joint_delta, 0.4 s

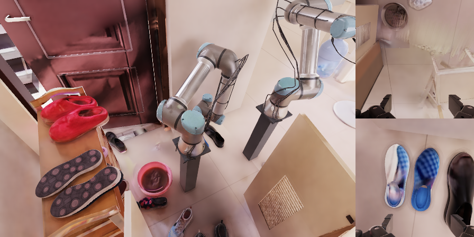R joints -152 -21 123 -187 -93 -250, -294 -12 234, 9 -4 -100, -14 99 -5, 87. L joints 72 -126 112 -104 -82 -16, 381 358 989, 48 -1 -88, -1 100 -1, 88. Camera 516 -635 1522, -58 28 -76, 43 90 0

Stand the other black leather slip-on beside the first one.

R678412626491514613501
